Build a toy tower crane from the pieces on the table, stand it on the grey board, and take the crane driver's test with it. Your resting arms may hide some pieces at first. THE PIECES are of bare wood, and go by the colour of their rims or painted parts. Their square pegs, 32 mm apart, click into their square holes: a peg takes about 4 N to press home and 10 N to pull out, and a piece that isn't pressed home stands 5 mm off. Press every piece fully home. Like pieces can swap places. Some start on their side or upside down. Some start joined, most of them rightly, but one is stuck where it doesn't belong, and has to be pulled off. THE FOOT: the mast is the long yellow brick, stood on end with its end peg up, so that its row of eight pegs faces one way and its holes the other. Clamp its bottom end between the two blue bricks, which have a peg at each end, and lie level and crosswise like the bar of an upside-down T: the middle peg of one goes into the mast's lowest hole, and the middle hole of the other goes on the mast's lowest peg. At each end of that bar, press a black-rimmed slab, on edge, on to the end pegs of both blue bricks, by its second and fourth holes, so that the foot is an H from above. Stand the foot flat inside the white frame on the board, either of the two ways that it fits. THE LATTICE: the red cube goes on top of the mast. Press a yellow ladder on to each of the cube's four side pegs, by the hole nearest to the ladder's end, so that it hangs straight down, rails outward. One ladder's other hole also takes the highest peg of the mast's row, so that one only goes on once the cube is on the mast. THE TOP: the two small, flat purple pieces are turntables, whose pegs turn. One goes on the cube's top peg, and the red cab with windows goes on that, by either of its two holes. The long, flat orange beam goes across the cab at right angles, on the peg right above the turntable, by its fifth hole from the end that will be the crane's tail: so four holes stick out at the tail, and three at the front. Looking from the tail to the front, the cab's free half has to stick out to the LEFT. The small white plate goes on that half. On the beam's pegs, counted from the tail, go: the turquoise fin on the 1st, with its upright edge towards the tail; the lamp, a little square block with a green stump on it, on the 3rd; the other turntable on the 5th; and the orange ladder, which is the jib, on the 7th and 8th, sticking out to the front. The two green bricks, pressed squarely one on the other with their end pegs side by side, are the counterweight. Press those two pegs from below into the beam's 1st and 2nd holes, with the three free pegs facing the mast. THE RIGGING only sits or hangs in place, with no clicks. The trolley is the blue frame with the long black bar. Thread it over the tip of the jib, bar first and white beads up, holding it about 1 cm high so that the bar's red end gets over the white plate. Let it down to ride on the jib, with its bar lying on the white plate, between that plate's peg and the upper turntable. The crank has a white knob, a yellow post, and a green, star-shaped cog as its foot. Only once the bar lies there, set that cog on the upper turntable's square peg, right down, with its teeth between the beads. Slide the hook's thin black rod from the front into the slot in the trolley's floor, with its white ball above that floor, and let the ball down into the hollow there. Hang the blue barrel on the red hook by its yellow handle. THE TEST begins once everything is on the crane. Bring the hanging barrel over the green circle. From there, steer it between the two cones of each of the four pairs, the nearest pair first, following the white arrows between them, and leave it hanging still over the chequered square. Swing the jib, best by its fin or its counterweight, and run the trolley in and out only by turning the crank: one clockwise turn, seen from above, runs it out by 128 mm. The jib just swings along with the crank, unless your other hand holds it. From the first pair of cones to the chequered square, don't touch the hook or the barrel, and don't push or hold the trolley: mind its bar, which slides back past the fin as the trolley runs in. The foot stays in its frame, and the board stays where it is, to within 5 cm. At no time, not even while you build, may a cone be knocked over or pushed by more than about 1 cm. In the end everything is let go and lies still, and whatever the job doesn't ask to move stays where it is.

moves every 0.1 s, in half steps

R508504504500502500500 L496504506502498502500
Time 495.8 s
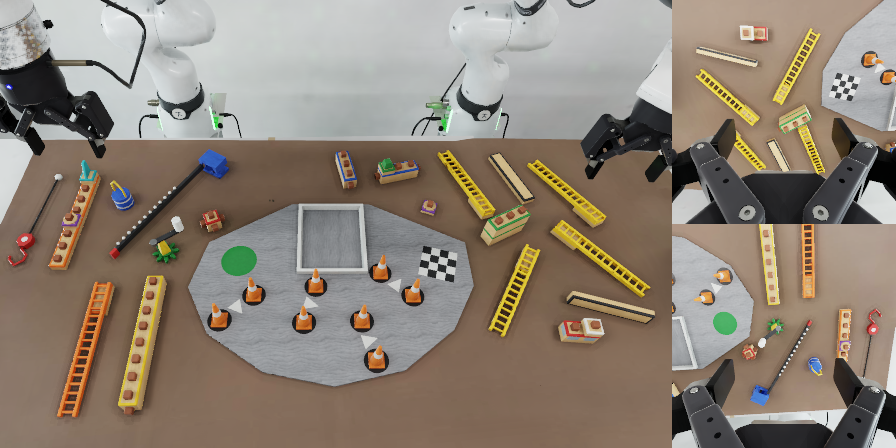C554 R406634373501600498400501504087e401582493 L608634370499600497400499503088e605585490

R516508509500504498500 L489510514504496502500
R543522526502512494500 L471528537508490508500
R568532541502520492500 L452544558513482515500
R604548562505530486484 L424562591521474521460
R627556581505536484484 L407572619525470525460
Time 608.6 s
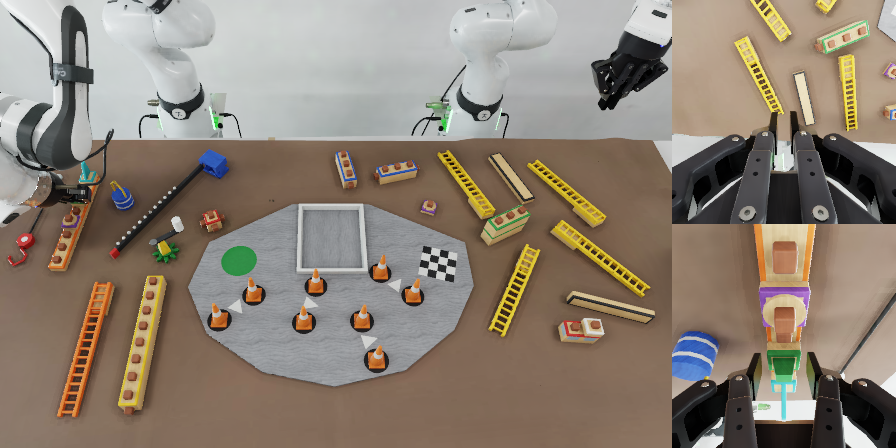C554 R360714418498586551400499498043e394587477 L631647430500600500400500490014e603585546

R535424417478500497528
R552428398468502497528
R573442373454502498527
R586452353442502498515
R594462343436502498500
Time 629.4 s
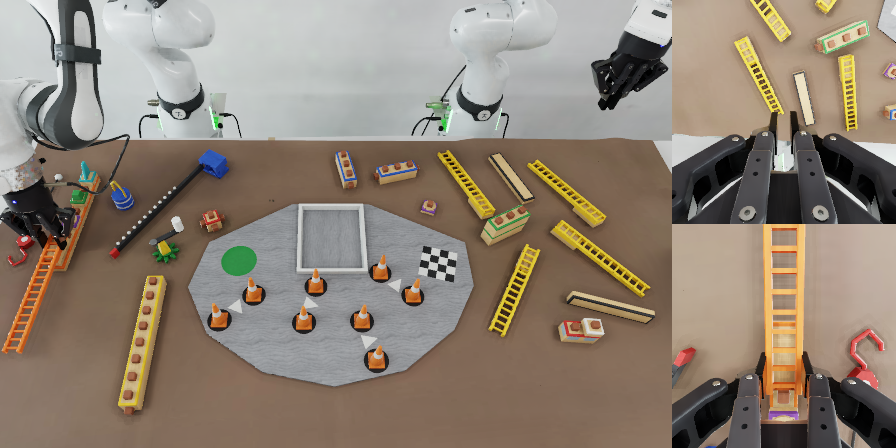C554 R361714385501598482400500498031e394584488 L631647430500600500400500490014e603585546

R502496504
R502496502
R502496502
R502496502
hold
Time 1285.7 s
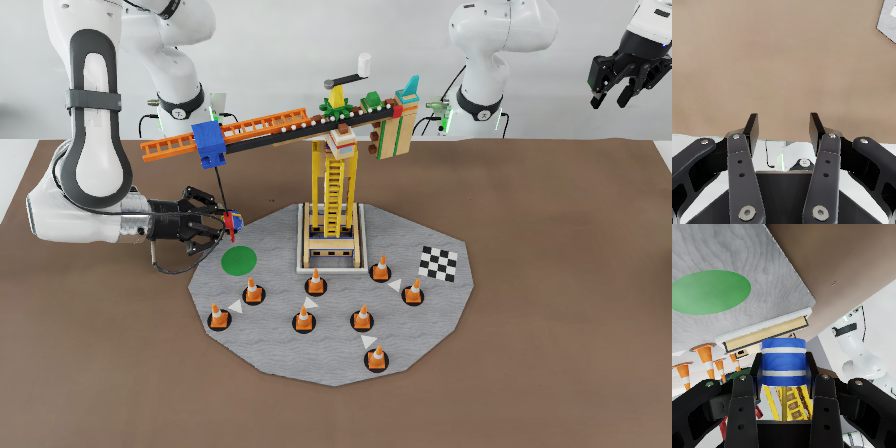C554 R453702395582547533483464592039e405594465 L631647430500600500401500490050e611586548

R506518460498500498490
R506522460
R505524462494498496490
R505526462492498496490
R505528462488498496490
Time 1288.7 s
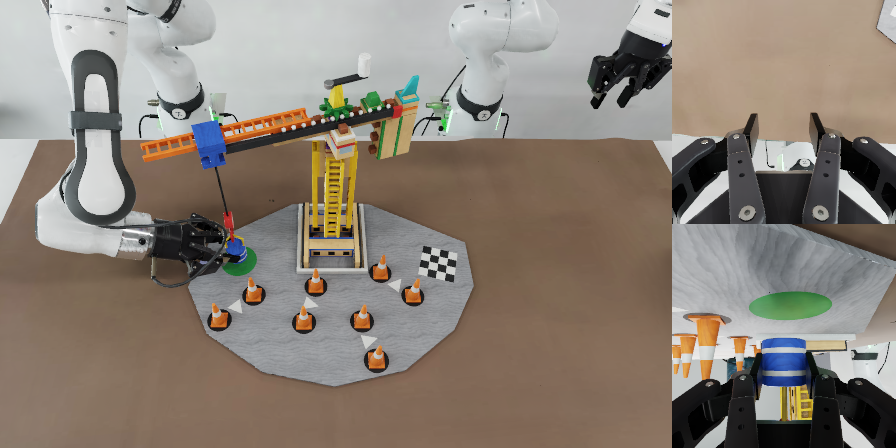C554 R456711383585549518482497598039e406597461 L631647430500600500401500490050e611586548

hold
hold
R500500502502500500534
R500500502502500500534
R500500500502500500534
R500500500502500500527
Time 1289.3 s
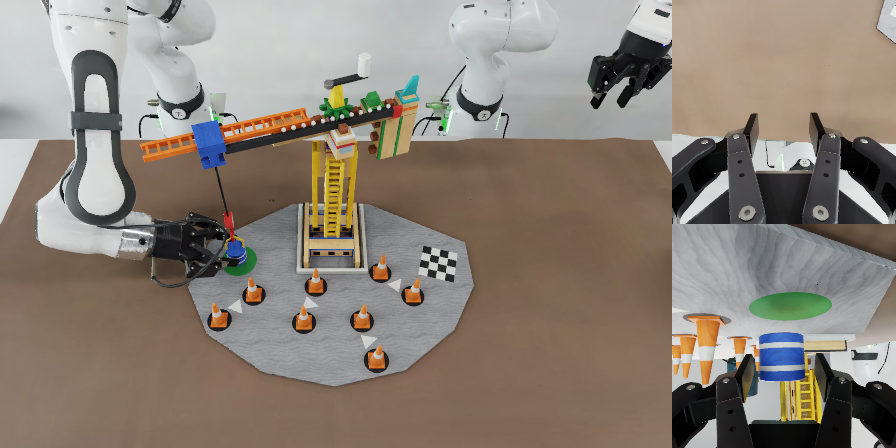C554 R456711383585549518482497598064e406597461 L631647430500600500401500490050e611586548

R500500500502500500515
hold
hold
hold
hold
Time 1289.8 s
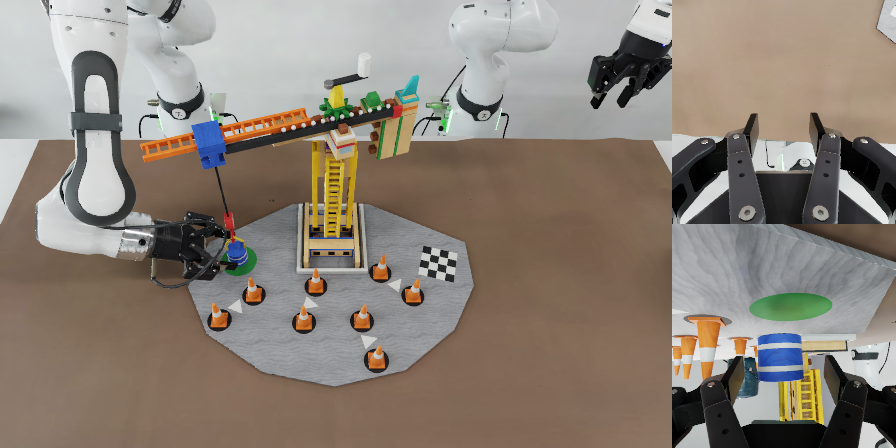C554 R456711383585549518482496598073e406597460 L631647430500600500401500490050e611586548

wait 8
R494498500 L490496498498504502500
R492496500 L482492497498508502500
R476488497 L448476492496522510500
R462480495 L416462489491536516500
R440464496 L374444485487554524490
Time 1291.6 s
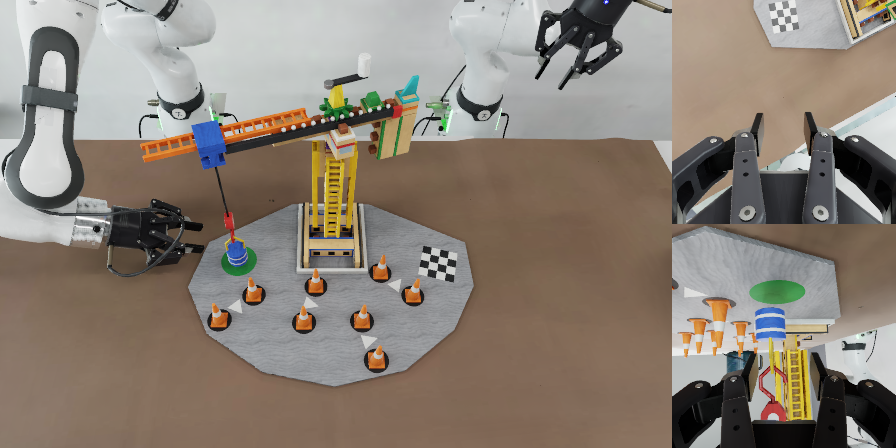C554 R439698385585548520480495598050e400593467 L592629425476596489413484547040e620588549

R502382656 L323418477463576527500
R515380679 L323418473459574526500
R523380685 L325422473457572522500
R529380685494502500500 L327426473455568522500
R540376666494500502500 L343448472461558519500
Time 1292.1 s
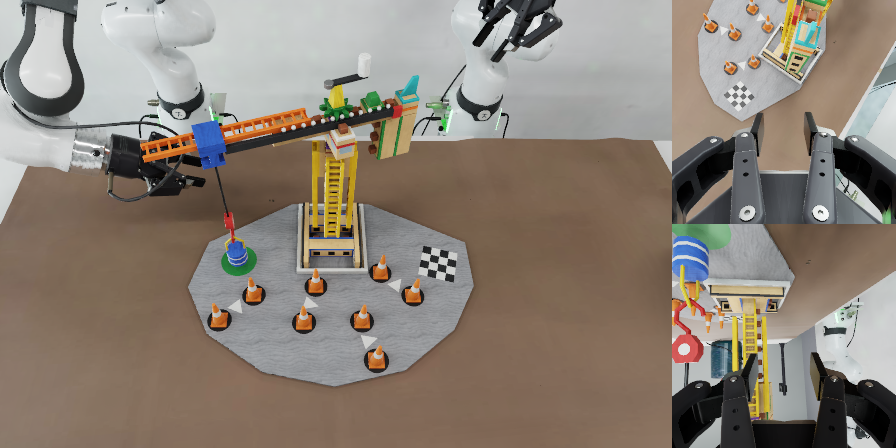C554 R441676410585548521479494598050e396582497 L560614422455587481447491584040e627588544

R550372648494500502500 L359468469465548515500e490484460
R565362619494498502500 L391498466478532509500e479482463
R574356597494498502500 L417520463486520505500
R579354577494496504500 L445530468492510504500
R584352561494498502500 L463530473496506504500
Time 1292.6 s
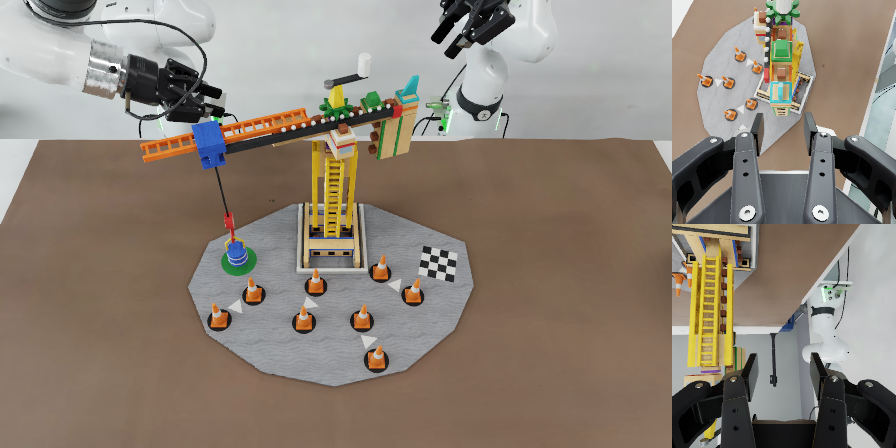C554 R452648427584550522478496597050e394582527 L544613419448583478462501593040e627586540

R593356530 L477522481
R600360504496498498500 L483514485
R607376468496496496500 L484510487
R614388438498496496500 L484508487
R620400409498496496500 L484508487
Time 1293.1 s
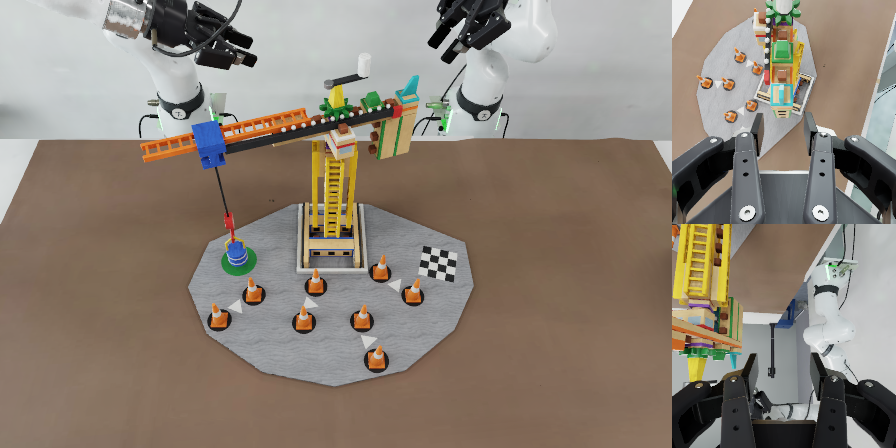C554 R470622426583551521476498597050e394583529 L543614418448582478463501593040e626586539

R627410385500496496500 L484508487
R629416377500494496500 L488510488
R631418377500494496500 L492508490
R624434395 L496506494
R617446414 L498500496
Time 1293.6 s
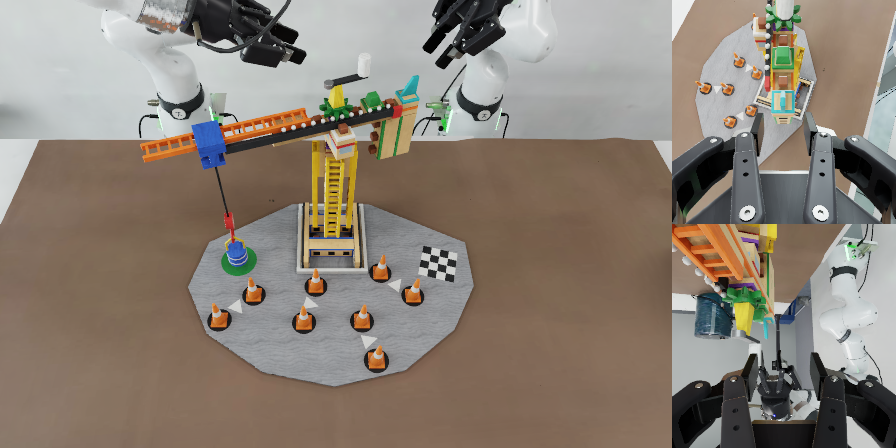C554 R491608408583551524473498596050e401580507 L541615417446581479464501593040e625585538

R600470446
R583484471 L502496500
R558490488 L504496500
R540492498 L504496500
R526488501 L504496500
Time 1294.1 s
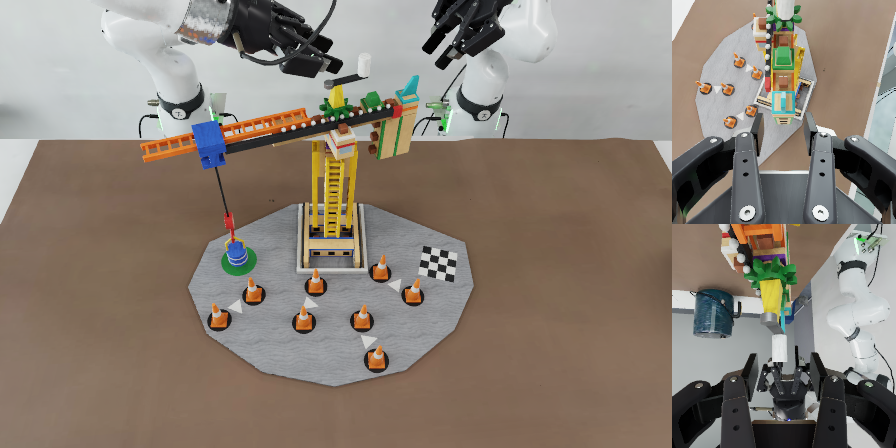C554 R503608403582551525472498596050e405581498 L541615416446581478464501593040e625585538

R518486501498502494500 L502496500
R514486499498502494500
R514488499
R514488499
R514488499
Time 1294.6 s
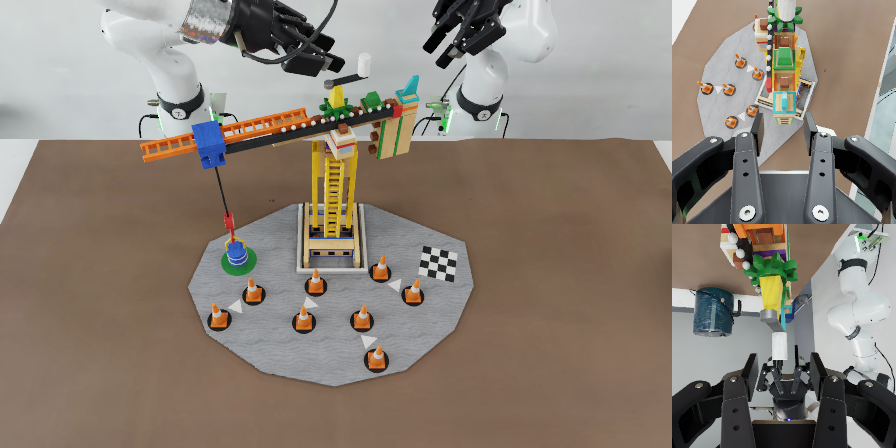C554 R503607403583550525472498596050e405581498 L541615416446581478464501593040e625585538

R512490498
R508494500
R502496500
hold
hold
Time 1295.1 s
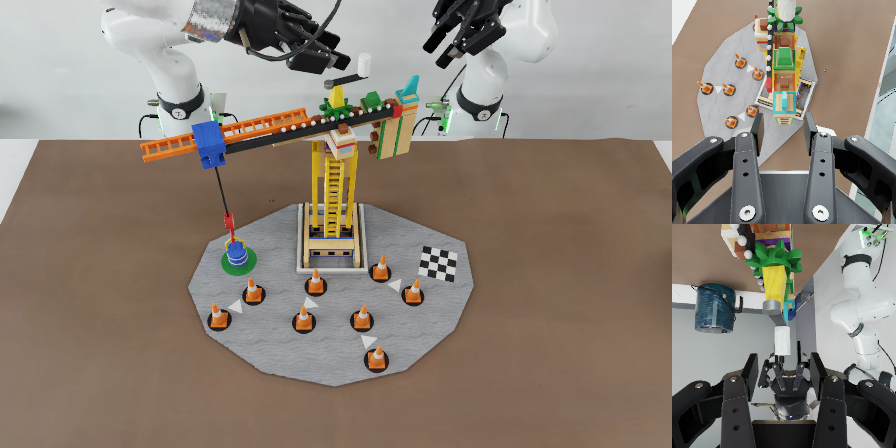C554 R505606403584549524473499596050e405581498 L541615416446581478464501593040e625585538

hold
hold
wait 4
R504504504 L498504500
R508506504 L496510498
R520514509 L488520496
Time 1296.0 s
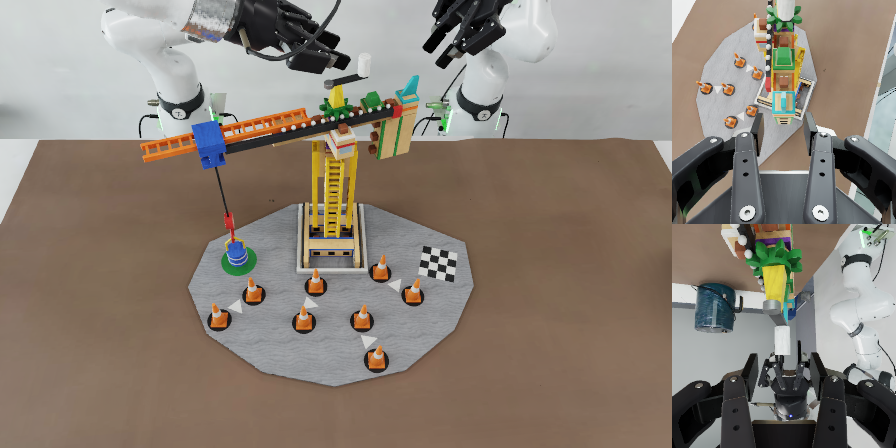C554 R505606403584549525472499596050e405581498 L541615416446581478464501593040e625585538

R530520509 L480532491
R536526509 L474540489
R538530511 L473544483
R536530509 L473542481
R532528507 L475538483
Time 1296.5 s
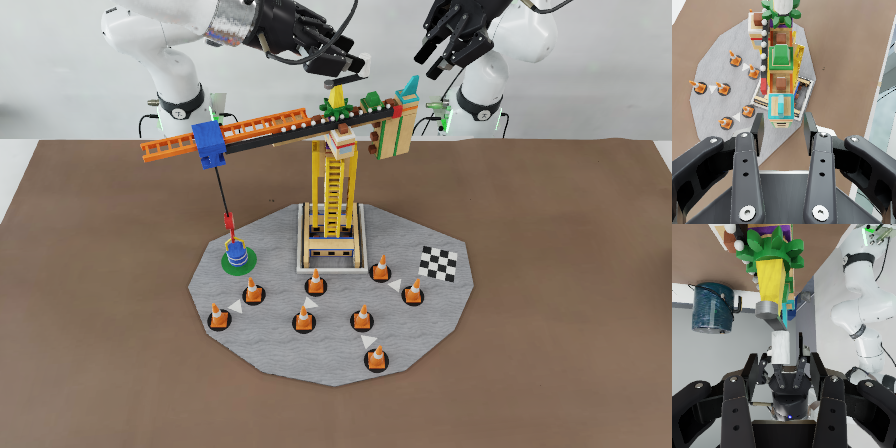C554 R511609405584549524472499596050e406581498 L538621416447582480464500593040e624585537

R528524505 L477532485
R526522503 L478528487
R520520501 L480522489
R516518501 L484516489
R512514498 L486512491
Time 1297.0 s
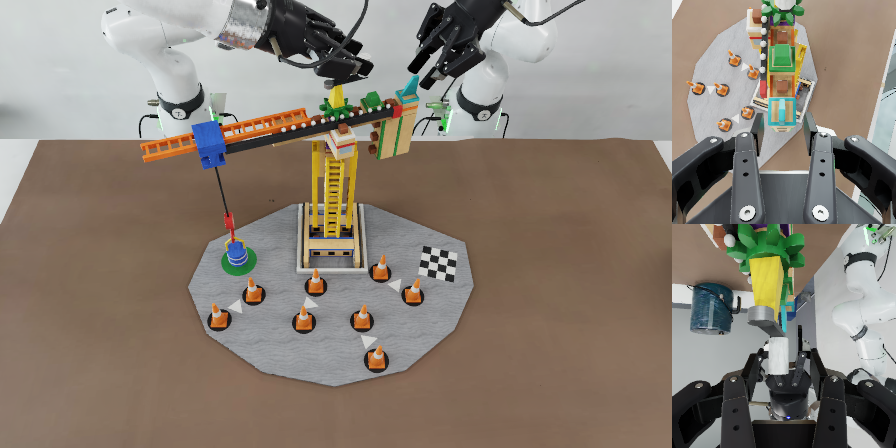C554 R514611406584549524472499596050e406581498 L536624415447582480464500593040e623584536

R510512496 L488508492
R508512496 L488508492
R508512496 L488508492
R508512496500502500485 L488508494496500502485
R506510496500502500485 L488508496496500502485
R502506496500500500476 L492506498498500500476
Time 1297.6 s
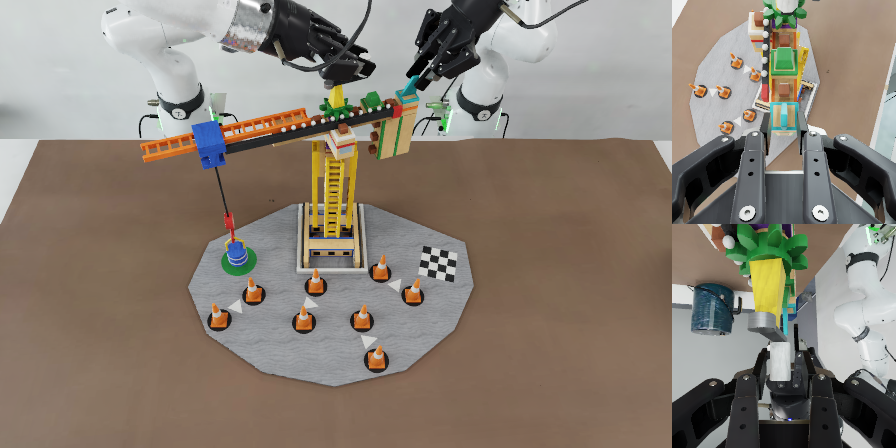C554 R515612406584549524473499596034e406581498 L535625414447582478464501593026e623584535

R500502498500500500490 L496502500500500500489
R496500496500500500491 L500500500500500500490
R496498498
hold
hold
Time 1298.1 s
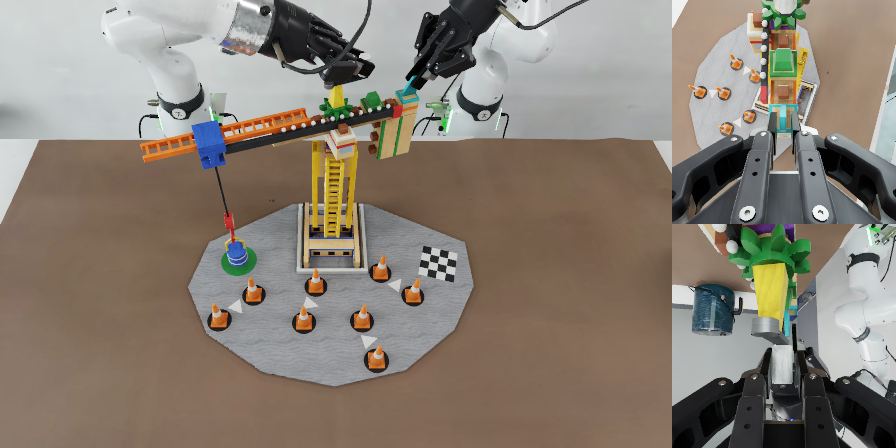C554 R515613405584549524473499596025e406581498 L534625414446582478464501593015e623584535

hold
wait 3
R500498502500500500495 L502498500500500500495
R500498502500500500495 L502498500500500500495
R500498502500500500495 L500498500500500500495
hold
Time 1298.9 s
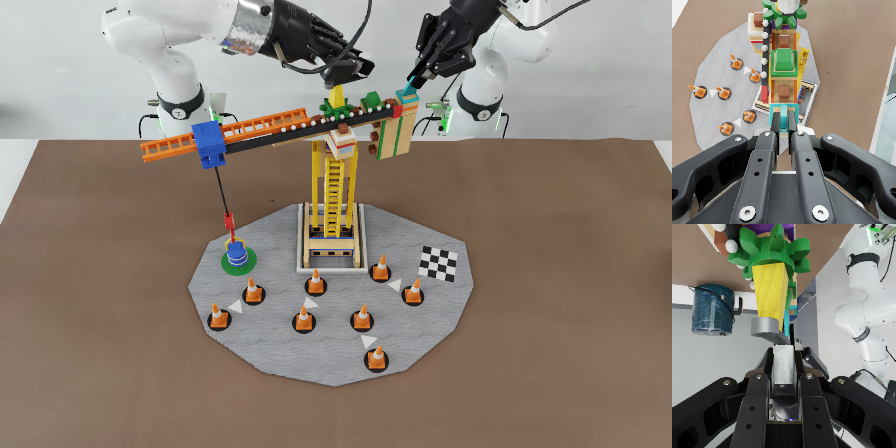C554 R515612406584549524473500596019e406581498 L534625414446581478464501593010e623584535

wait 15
R498500500500500502493
R500500500500500502493
R500500500500500502494
hold
hold
hold
hold
hold
hold
hold
R498504500502500502490
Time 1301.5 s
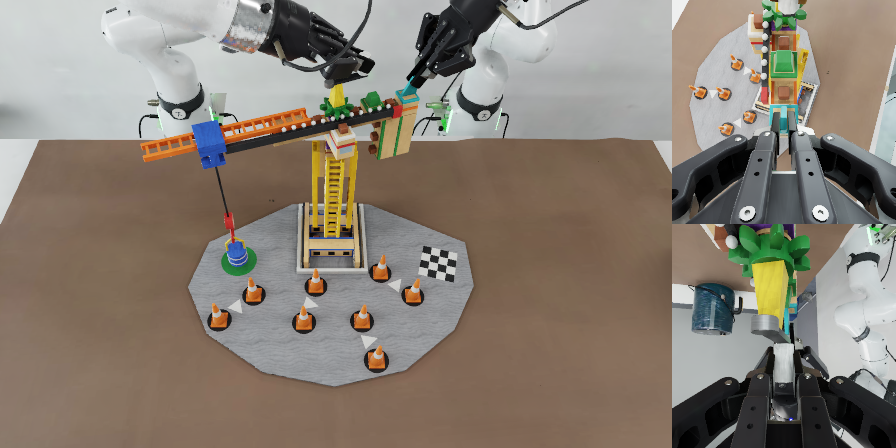C554 R515612406584549524473500596017e406581498 L534625414446581478464501593010e623584535

hold
hold
hold
hold
hold
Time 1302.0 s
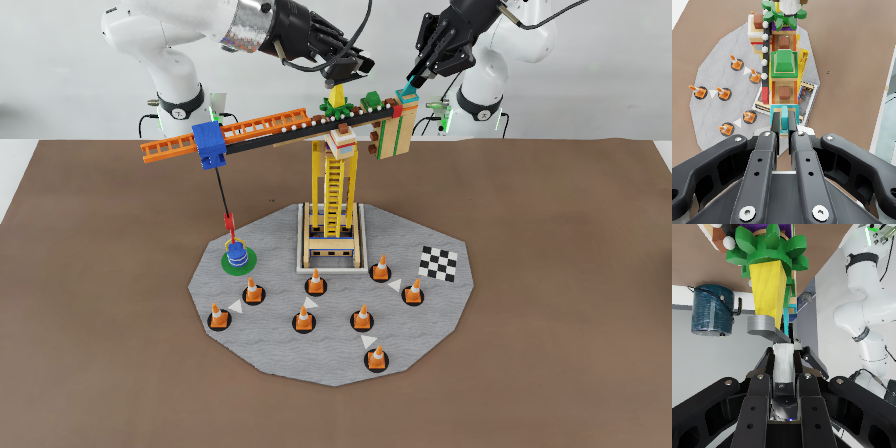C554 R515612406583550524473499596017e406581498 L534625414446581478464501593010e623584535

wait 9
R500504496
R500504496 L502500498
R500504496 L502500496500504498500
R500502496 L504500496
R500504496 L502500492500506498500
R500504496 L502500490500508500500
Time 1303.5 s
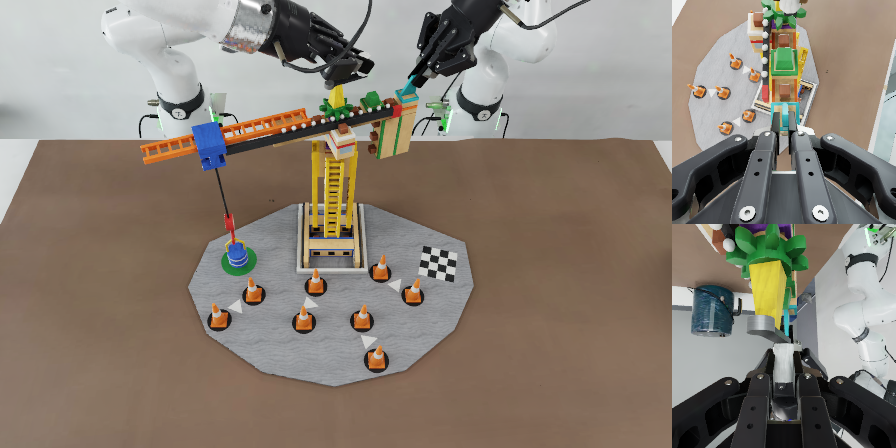C554 R515612406583550524473499596017e407581498 L535625414446582479464500593010e623584535

R502504494 L500502488498510500500
R502504494 L501502486498510500500
R502504494 L499502486498510498500
R502504496 L497502486498510498500
R500504496 L497502486498510500500
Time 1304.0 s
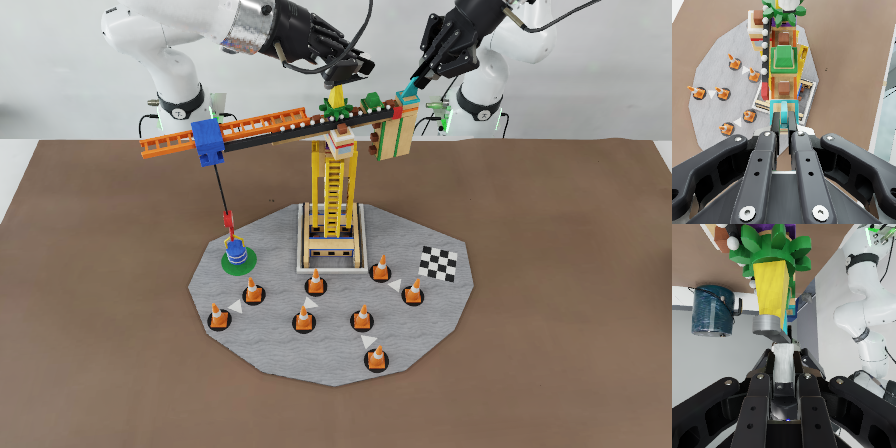C554 R515612405583550524473499596017e407581498 L536625413446582481467501594010e623584533

R500504496 L497502486498510500500
L496502488498510500500
L496500490500508500500
L494500492500506500500
L494500492
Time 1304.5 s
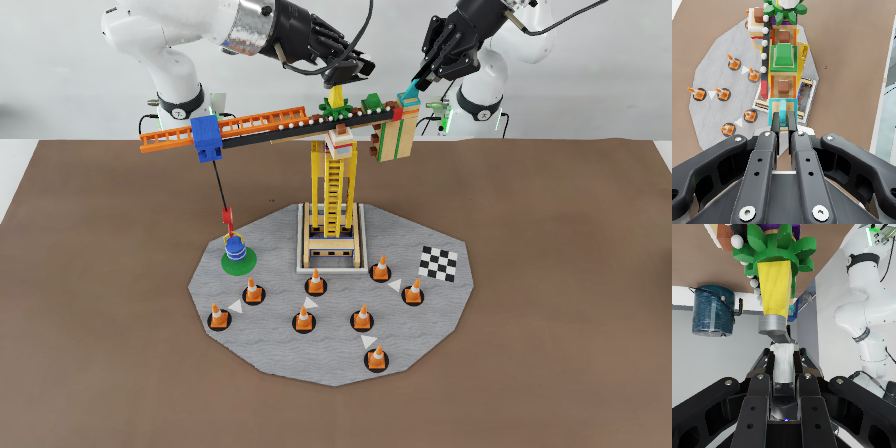C554 R515612405583550524473499596017e407581497 L536625412446582482469501595010e623583532

L494500492
L494500494
L494500496
L496498498
L496498500
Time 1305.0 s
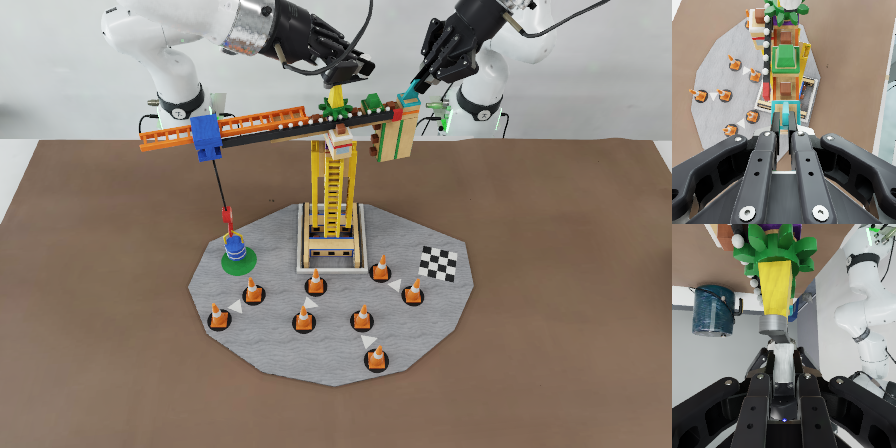C554 R515612405583550524473499596017e407581497 L536625411446583482471502596010e622583531

L498496502
L498498504
hold
hold
hold
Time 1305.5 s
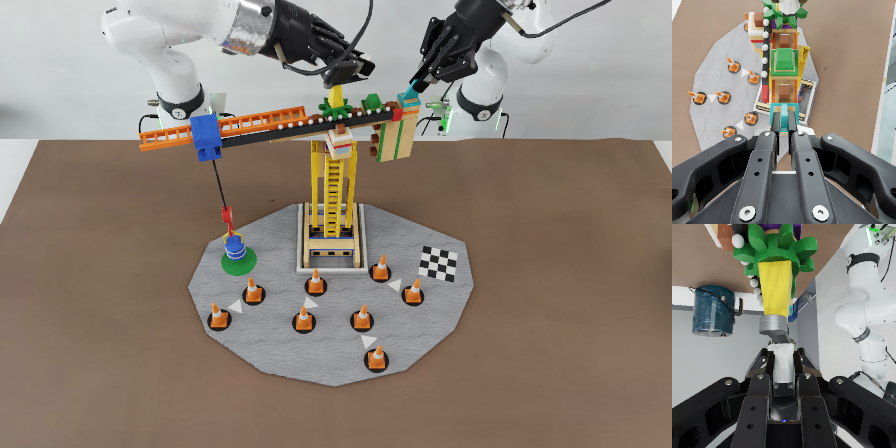C554 R515612405583550524473499596017e407581497 L535625411445582483471501596010e622583531

hold
R500502500
hold
R500502496 L502500504500498500500
R500502492 L500500506500496500500
R502502488 L500500510500492500500
R503502484 L497500514500488500500
R503502478 L497500518500484500500
R503502474 L495502522498482500500
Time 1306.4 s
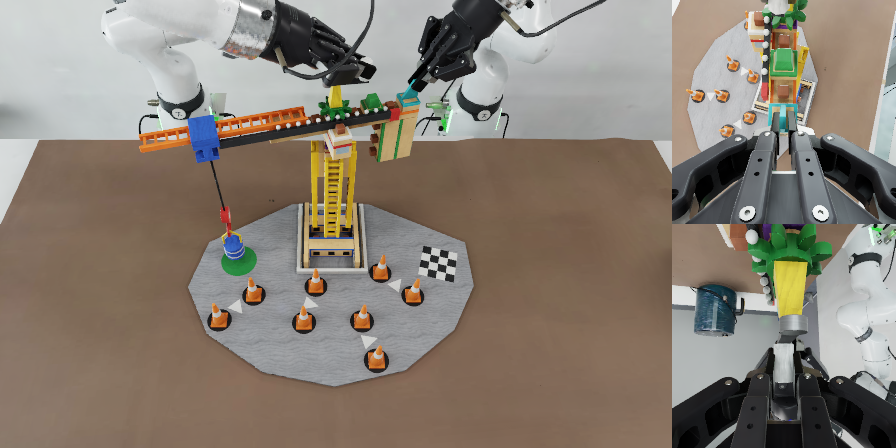C554 R516612402584549524473499596017e408582495 L534625412446582482469500595010e622583532

R499502470 L497500524496482502500
R497502466 L499500524496480502500
R491502462 L501500524496480500500
R488502459 L501500522496480500500
R477502461 L503500520494480498500
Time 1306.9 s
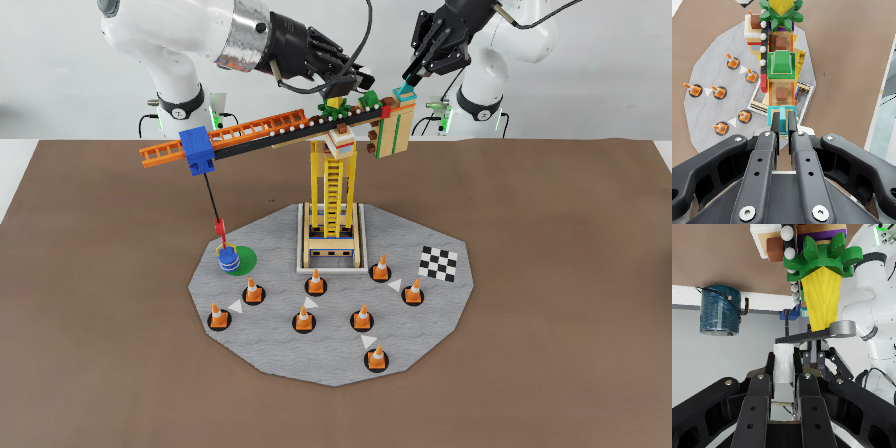C554 R514612396584549524474498596017e409583490 L532625415447582479461498592010e622584535

R471502463 L505502516494482498500
R467502471 L507502514494484498500
R465502477 L510502510494486498500
R464502487 L510502508494488498500
R466500493494496502490 L510502506494488496500
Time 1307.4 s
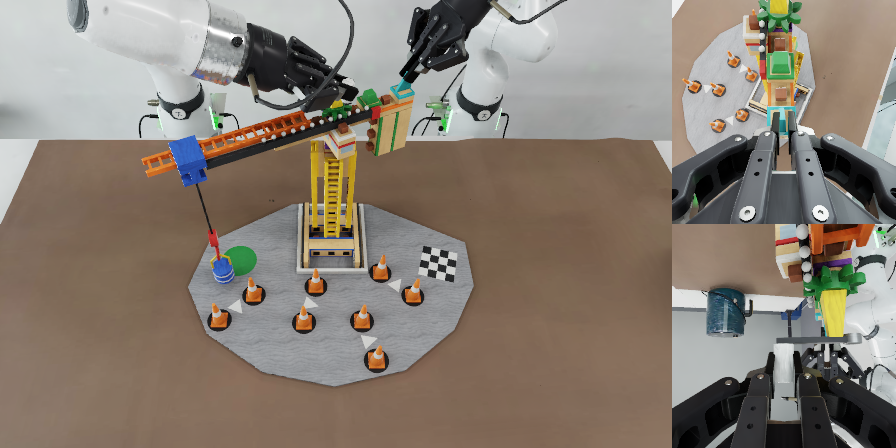C554 R508612390584549524475497597017e409584486 L531625417447582477457497590010e622584538

R470500499494496500490 L510502504492490496500
R474500503494496500490 L512502502492492496500
R478500505494496500490 L512502502492492496500
R480500507494498502490 L512500502492492496500
R484500509492498502490 L512500504494494496500
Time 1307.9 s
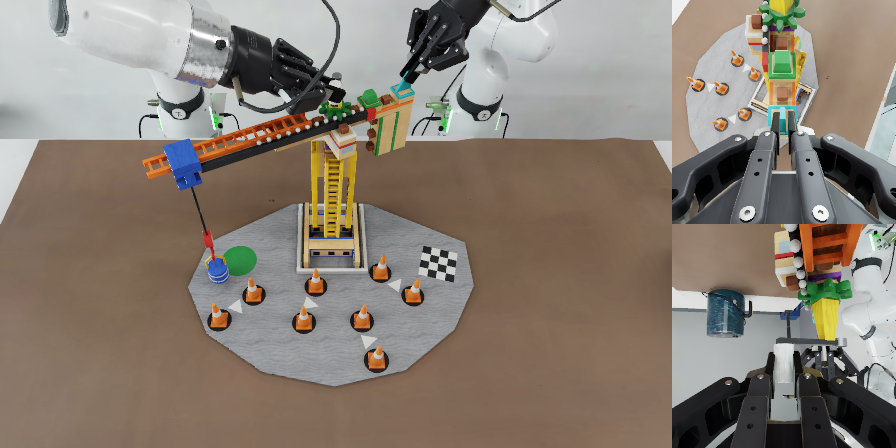C554 R504613389584548524474496597017e408584486 L532625417448582474455500589010e622585539

R488500510492498502490 L510500504496496498500
R490500512492498502490 L506500502
R490500512492498502490
R490500512492498502490
R490500512492498502490 L498502496
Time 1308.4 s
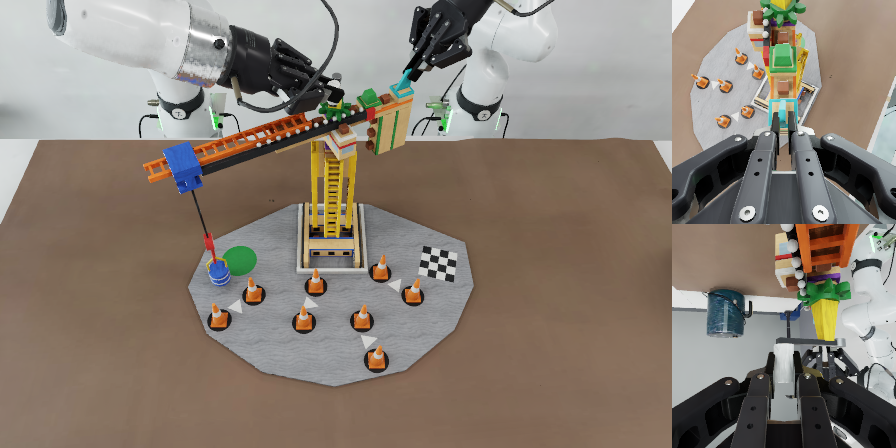C554 R504612389584549524474497596017e408584486 L533625418449581472453501588010e623586541

R492500512494498500490 L498500496
R492500510 L498500496
R492502510 L498500496
R494502508 L498500496
R496502506 L498500496
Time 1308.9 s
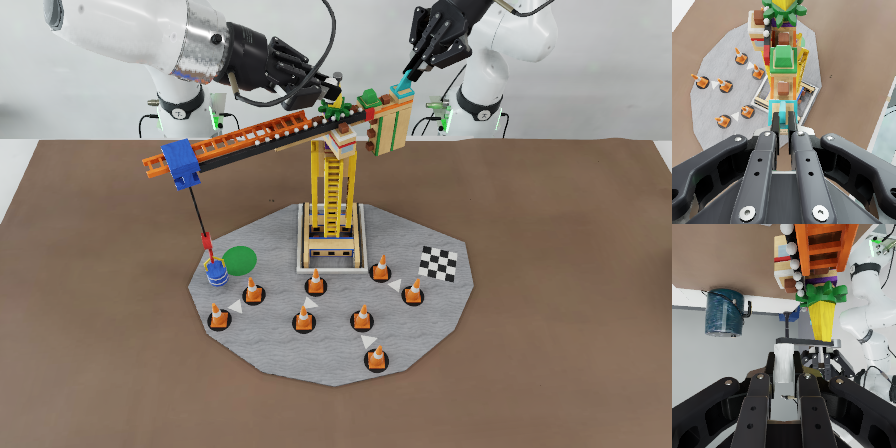C554 R502612390584549524473499596017e407584487 L533625418449582472453501588010e623586541

L498500496
L498500496
R506502500 L498500496
R506502500 L498500496
R506502500 L498500496
R506502500 L498500496
R506502500 L498500496
R506502500
R506502500
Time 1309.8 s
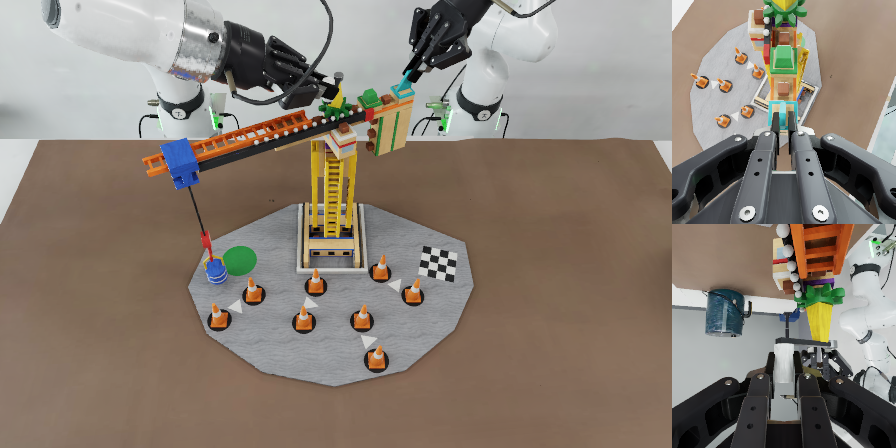C554 R502612390584549524473500596017e407583488 L533625417449582472453501588010e623586541

R506502500
R506502500
R506502500
R506502500
R506502500
R506502500
R506502500 L500500502
R506502502 L500500504
R508502502 L498500506500496500500
R508502500 L498500508
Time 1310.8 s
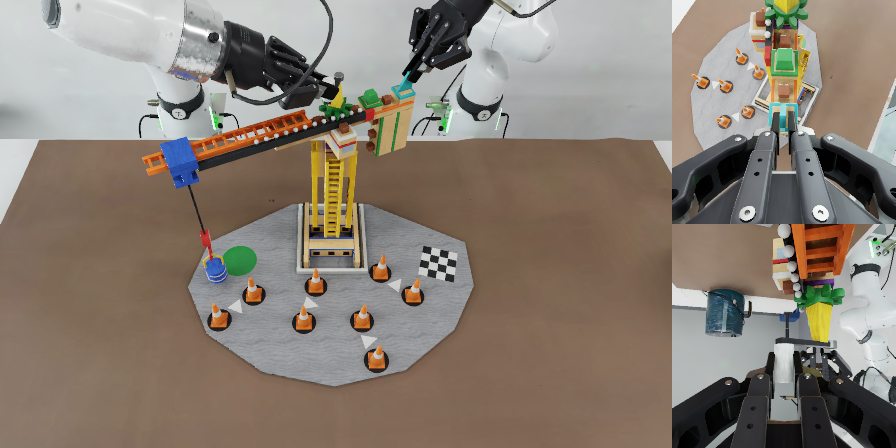C554 R502612390584549524473500596017e407583488 L533625417449582472453501588010e623585540

R510502500 L496500512500492500500
R510502500 L493500514500490500500
R512502500 L491500518498486498500
R514502501 L493500520498484498500
R516502501 L493502524496482498500
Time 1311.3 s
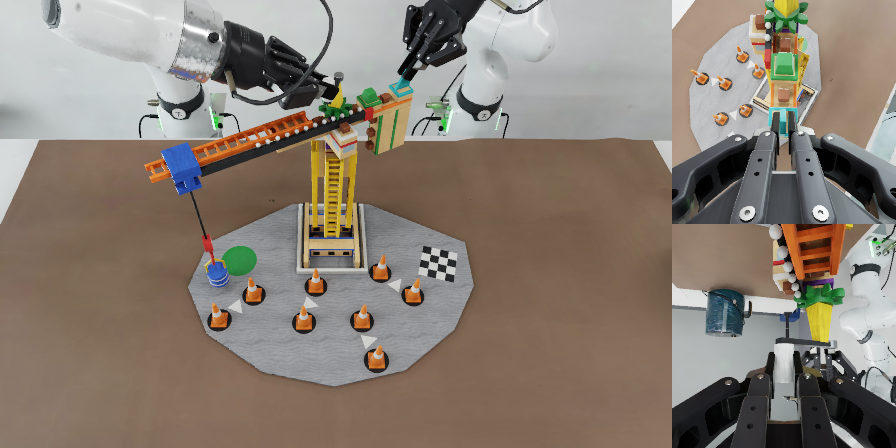C554 R502612390584549524473500596017e407583488 L530625418451582470447500585010e622585541

R518502501 L495502528496480500500
R522502501 L497504532496478500500
R524502499 L499504536496476500500
R526502499 L499504538496474500500
R526502501 L498504540496474500500
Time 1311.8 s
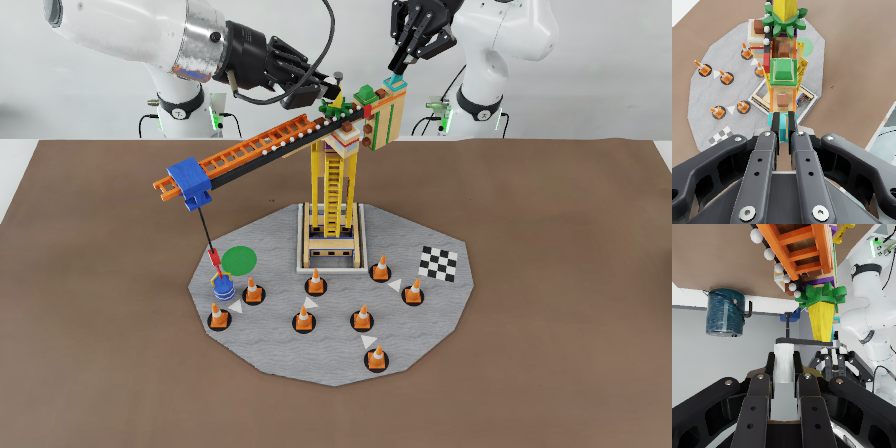C554 R503612390584549523473500596017e407583488 L527624421456582465437499578010e619586545

R528502501 L499504538496474500500
R528502501 L499506536496472500500
R530502501 L499506532494472500500
R530502501 L499506532494472498500
R530502501 L499506530494474498500
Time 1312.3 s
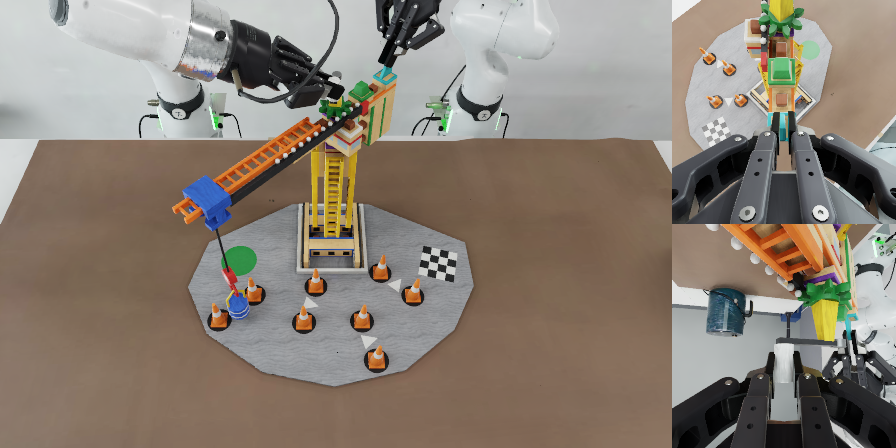C554 R504612390584549523473501596017e407583488 L523624426462582458426499567010e616588550

R530502503 L499506528494474498500
R528502503 L501506524494476498500
R528502503 L503504522494478500500
R528502503 L505504518496480500500
R526502503 L507504516496482500500
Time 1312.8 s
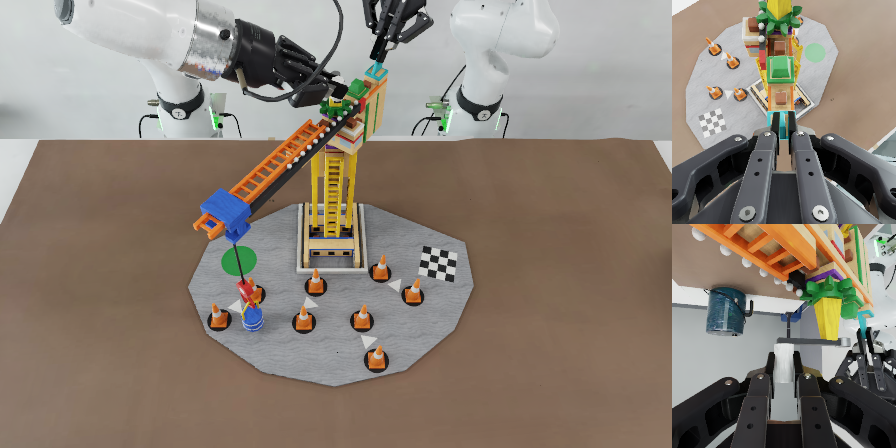C554 R505612390584549522473502596017e408583488 L520625429467582454418499557010e613589554

R526504503 L507504514494484498500
R526504503 L509502514494486498500
R526504503 L510500512494490498500
R524504503 L512500510494490498500
R524504503 L514498509494492498500
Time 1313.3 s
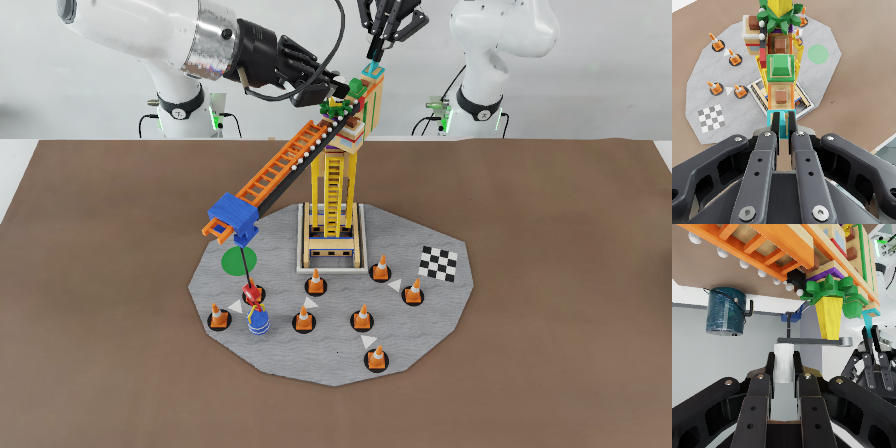C554 R506612390584549522473502596017e408583488 L518625429469582452415499553010e611589555

R522504503 L514498509496494498500
R522504503 L514498509496496498500
R522504503 L514498509496496498500
R522504503 L514500509496496498500
R522504503 L512502508
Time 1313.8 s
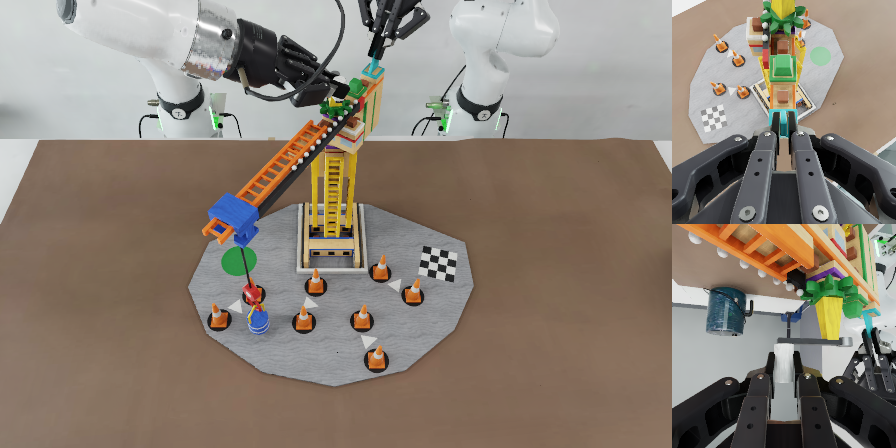C554 R506612390584549522473502596017e408583488 L519624430470582451414500552010e611590556

R522504503 L510506506
R522504503 L508506504
R522504503 L504504502
R522504503
R522504503
